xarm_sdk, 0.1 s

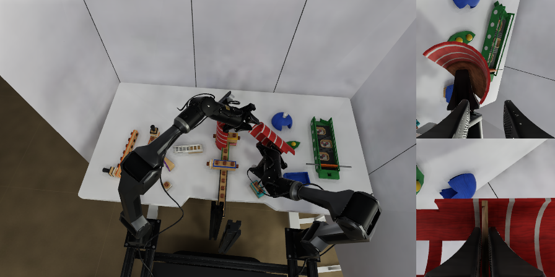R 325 -168 139, 90 -12 -42, 34 79 51, 5. L 336 -76 260, 15 -79 -60, 19 -57 80, 30. Camera -149 49 993, 49 3 -87, 7 -100 1
right.set_servo_cartesian([325.2, -168.3, 138.7, 129.8, 48.5, 114.6])
right.set_gripper_position(44)
left.set_servo_cartesian([336.1, -76.4, 260.2, 126.7, 3.8, 13.5])
left.set_gripper_position(253)

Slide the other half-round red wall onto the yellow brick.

right.set_servo_cartesian([324.3, -168.2, 135.9, 130.1, 49.1, 115.0])
right.set_gripper_position(0)
left.set_servo_cartesian([342.5, -78.7, 256.2, 126.8, 2.4, 14.0])
left.set_gripper_position(245)
